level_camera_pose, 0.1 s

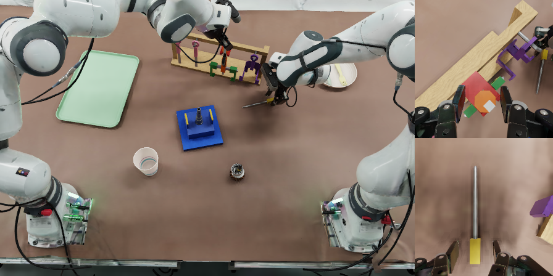R 291 1083 719, -22 97 -9, -29 2 96, 48. L 87 865 822, 44 86 26, 51 1 -86, 42. Camera 1100, 2 90 44, 100 -2 0
R573771430478597491471502596048 L522716455544586526551501414042

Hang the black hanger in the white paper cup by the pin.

R573771429480598491473503596048 L522717456545585527550501414051
